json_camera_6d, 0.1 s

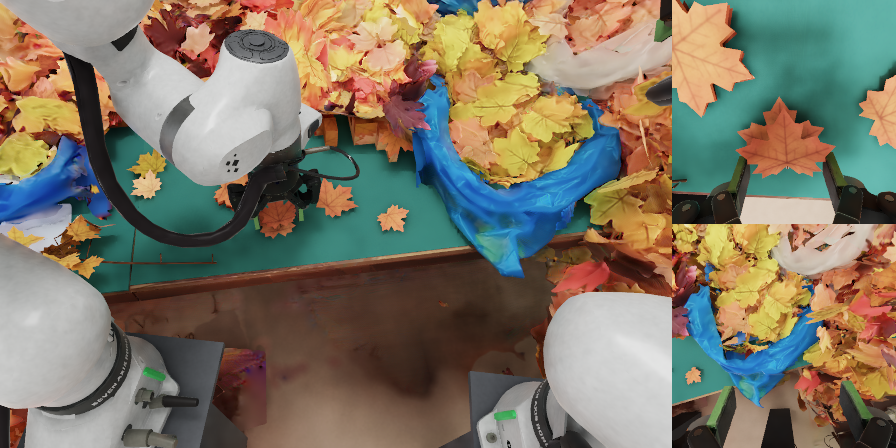R 388 -199 489, 4 5 100, 100 8 -4, 86. L -97 -11 785, -4 53 85, 97 -19 16, 62. Camera 703, 3 -52 -85
{"right": {"position": [0.388, -0.199, 0.489], "rotation": [0.079, -0.996, 0.046, 0.996, 0.077, -0.041], "gripper": 0.086}, "left": {"position": [-0.097, -0.011, 0.785], "rotation": [-0.245, -0.828, 0.505, 0.969, -0.187, 0.164], "gripper": 0.062}}

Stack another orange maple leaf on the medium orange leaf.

{"right": {"position": [0.388, -0.199, 0.489], "rotation": [0.079, -0.996, 0.046, 0.996, 0.077, -0.041], "gripper": 0.086}, "left": {"position": [-0.101, -0.005, 0.792], "rotation": [-0.237, -0.825, 0.513, 0.971, -0.179, 0.161], "gripper": 0.047}}
